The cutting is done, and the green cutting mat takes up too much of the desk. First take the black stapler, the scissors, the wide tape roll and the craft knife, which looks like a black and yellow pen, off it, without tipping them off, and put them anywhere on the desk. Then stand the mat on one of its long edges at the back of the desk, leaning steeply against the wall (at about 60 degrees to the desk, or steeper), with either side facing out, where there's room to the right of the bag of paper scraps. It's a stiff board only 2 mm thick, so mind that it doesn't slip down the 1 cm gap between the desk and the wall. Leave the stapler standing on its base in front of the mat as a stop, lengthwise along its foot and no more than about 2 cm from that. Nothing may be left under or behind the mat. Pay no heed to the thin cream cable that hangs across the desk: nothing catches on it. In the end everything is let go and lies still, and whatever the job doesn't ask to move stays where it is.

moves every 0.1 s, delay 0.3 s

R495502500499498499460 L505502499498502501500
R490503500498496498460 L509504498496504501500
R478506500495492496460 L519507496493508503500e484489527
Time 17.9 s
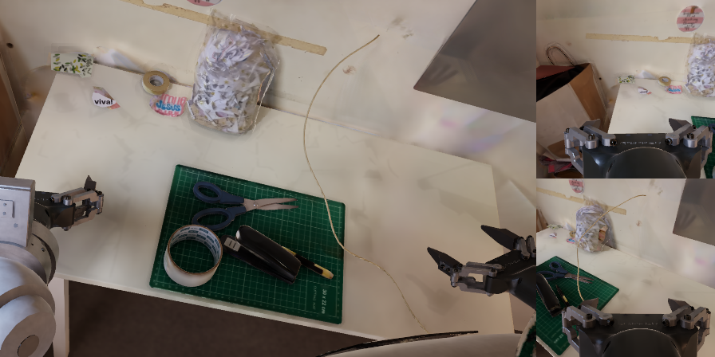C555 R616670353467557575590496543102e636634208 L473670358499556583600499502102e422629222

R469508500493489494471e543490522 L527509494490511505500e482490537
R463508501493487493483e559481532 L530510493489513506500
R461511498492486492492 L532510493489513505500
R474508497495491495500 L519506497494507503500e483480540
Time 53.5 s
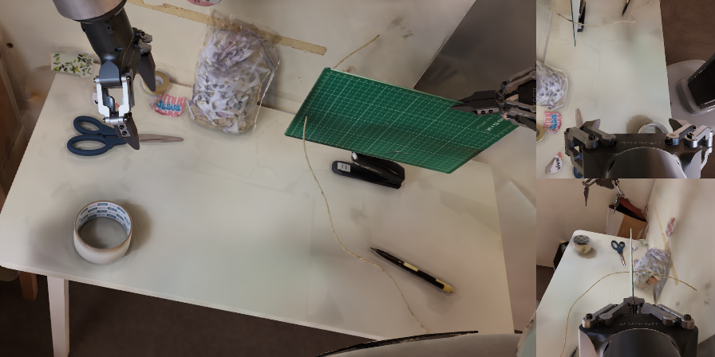C555 R605640387424562519510482598002e661535306 L503659373540591488489492401102e428562309

R516503524496501500498e503521516
R517503527493501502498
R518505527494502500498
R513518519496501499498
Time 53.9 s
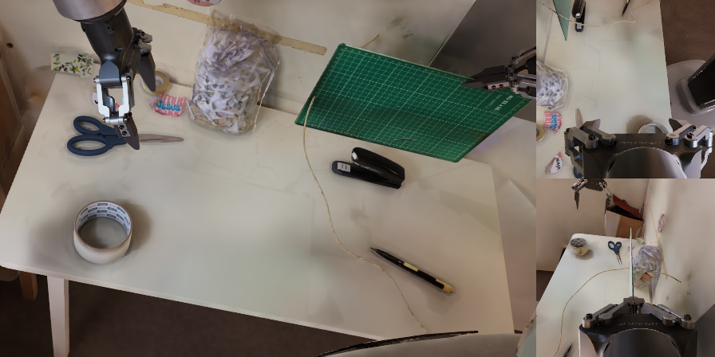C555 R610638398423562515511490599002e663544313 L503659373540591488489492401102e428562309

R507528512496500500498
R505526505497500500498e500523514
R503521504498500500498e502519508
R502518504498501501498
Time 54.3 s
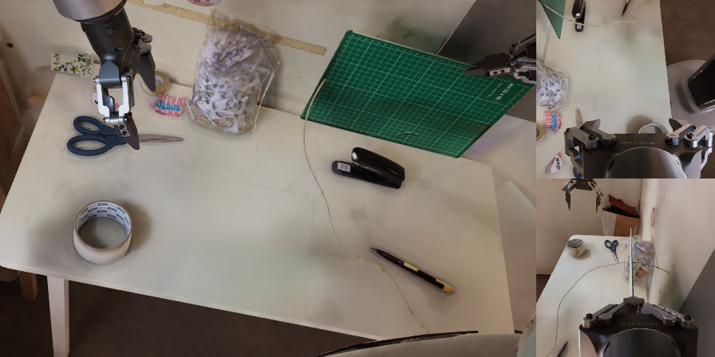C555 R614644406423563511512497599002e661551322 L503659373540591488489492401102e428562309

R502519501
R502515500
R501510502499500501498
R501508502
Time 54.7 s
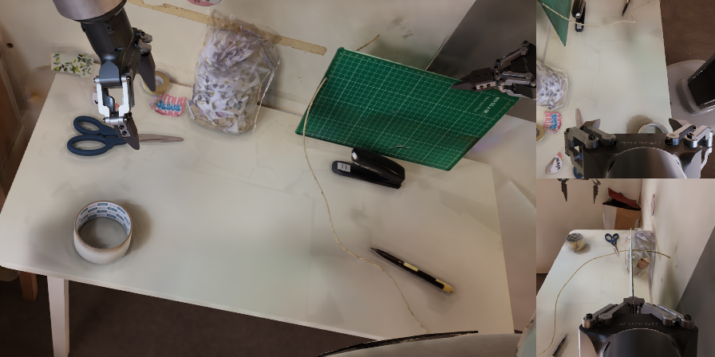C555 R615652407423563509512500599002e660557326 L503659373540591488489492401102e428562309

R501508501498500500498
R501507501e503509501
R501506501e504509500
R501505501
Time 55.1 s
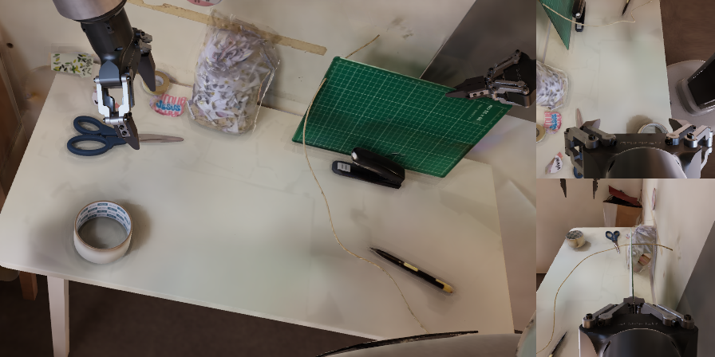C555 R615656407423563508512501599002e660561328 L503659373540591488489492401102e428562309

R502505500499501500498
R502504500
R502503501
R501502501
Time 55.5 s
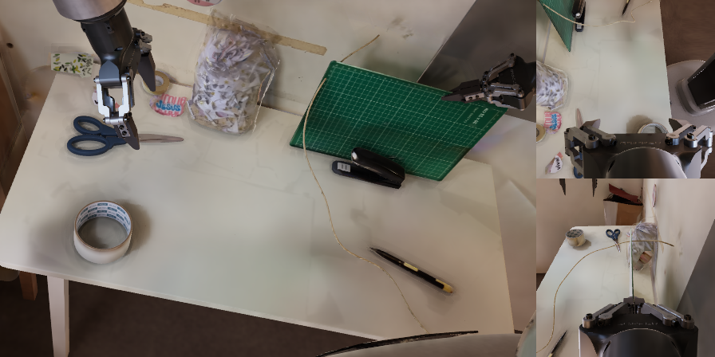C555 R615658407423563508512502599002e660563328 L503659373540591488489492401102e428562309

R501502501
R501502501
R501502500
R501502500
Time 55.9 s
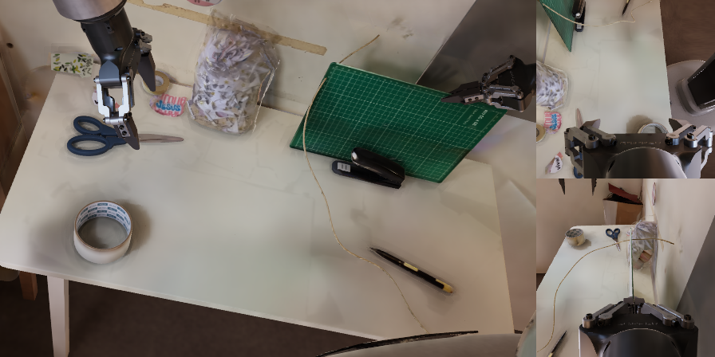C555 R615659407423563508512503599002e660563328 L503659373540591488489492401102e428562309

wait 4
R500501500499500500522
R500501500499500500522
R501501499500500500518
R501500499500500500506
hold
hold
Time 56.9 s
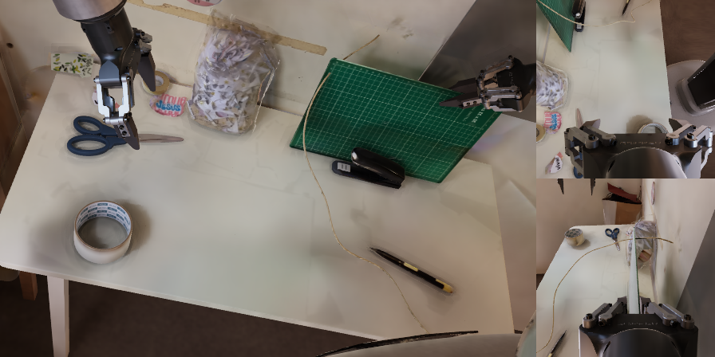C555 R615659407423563508512503599022e660564329 L503659373540591488489492401102e428562309

hold
R501500504503503500500
R501501508505505500500
R501502512508509500500
R501503517511512500500
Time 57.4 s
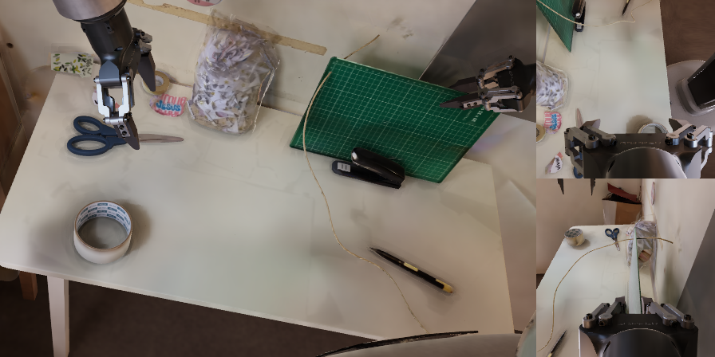C555 R615659408423563510514501599023e661563328 L503659373540591488489492401102e428562309

R500503516511513500500
R499503515511513500500e516500478
R497501507506507500500e513504484
R496499506505506501500
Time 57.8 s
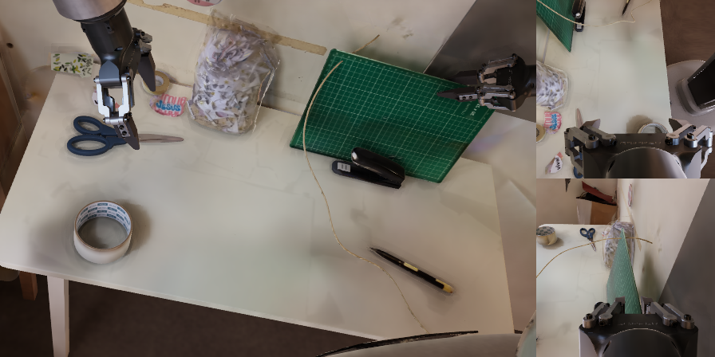C555 R617660416427560532530487594023e665561322 L503659373540591488489492401102e428562309

R498497512507507501500
R498499508506507501500
R499497504503504500500
R499492501
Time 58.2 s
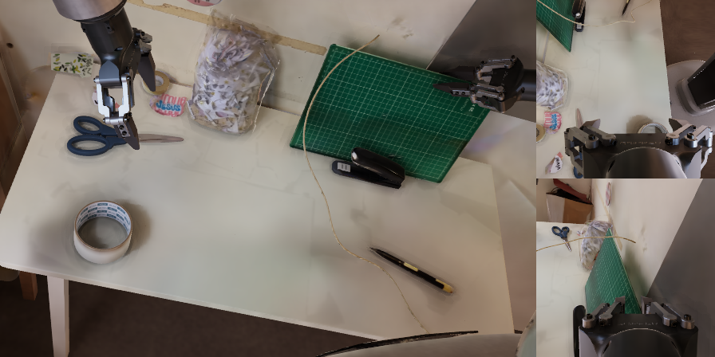C555 R616660421431556546541477588023e669561317 L503659373540591488489492401102e428562309

R500491502
R500493501e505501493
R500497499e504503494
R499497500
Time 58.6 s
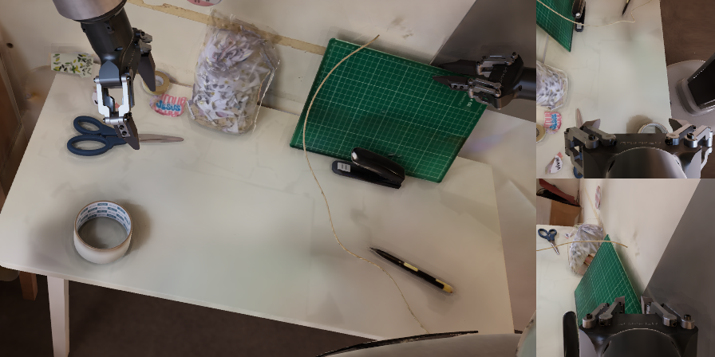C555 R616658422433555550544475586024e670561315 L503659373540591488489492401102e428562309

R499498501
hold
hold
R499493499
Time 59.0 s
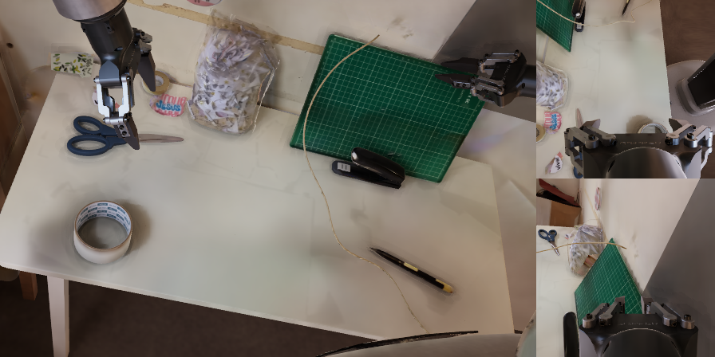C555 R616657422433555550544475586024e671561313 L503659373540591488489492401102e428562309

R499486497
R497475482
R496467469
R491461460501500501540
R490461460502500501540e525522433
R489473474501499502540e515518457
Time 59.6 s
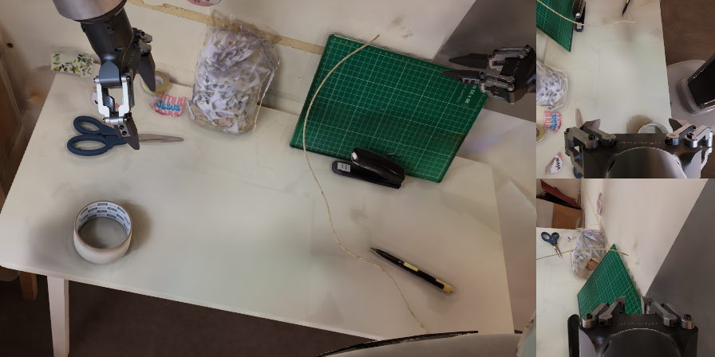C555 R617649416434556550544475586024e676561303 L503659373540591488489492401102e428562309

R489478482501499503527
R495481481501500501515
R498489486500500500507
R500497495
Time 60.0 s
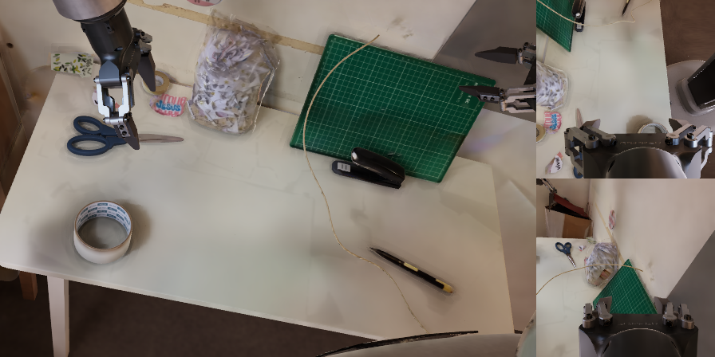C555 R614638404433554550544474586073e682563285 L503659373540591488489492401102e428562309

hold
hold
hold
hold
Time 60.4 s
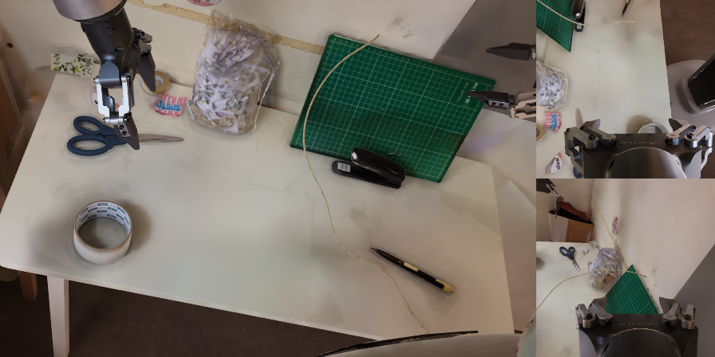C555 R614635401433554551544474586079e682559282 L503659373540591488489492401102e428562309

hold
hold
hold
hold
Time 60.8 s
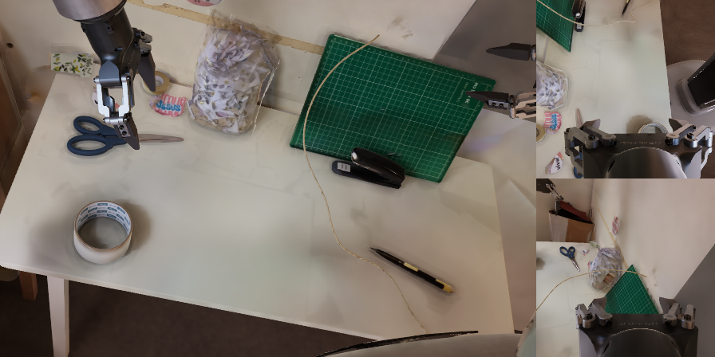C555 R614635401433554551544474586079e682559282 L503659373540591488489492401102e428562309

hold
hold
hold
hold
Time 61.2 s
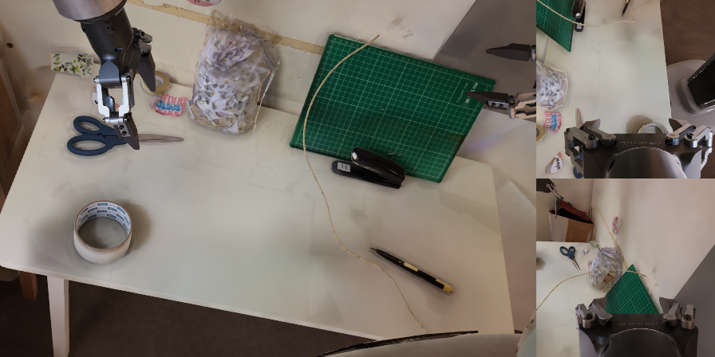C555 R614635401433554551544474586079e682559282 L503659373540591488489492401102e428562309

hold
hold
hold
hold
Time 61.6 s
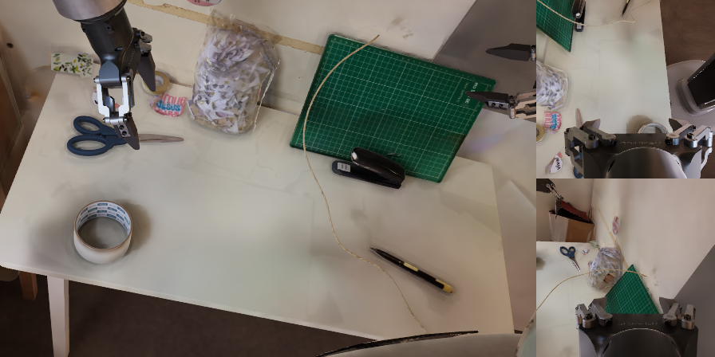C555 R614635401433554551544474586079e682559282 L503659373540591488489492401102e428562309

done
